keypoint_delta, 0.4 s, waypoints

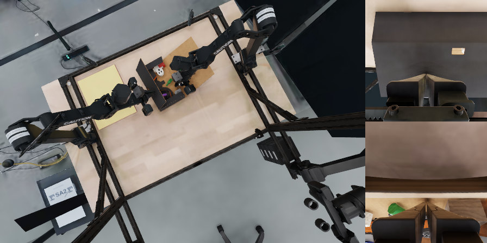R -37 857 280, -50 82 -29, 50 0 -86, 0. L -151 767 211, 73 54 42, -50 1 87, 0. Camera 871, -1 100 9, 100 1 0

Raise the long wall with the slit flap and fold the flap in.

R501501498502502504502502504 L517510509502496502502496502
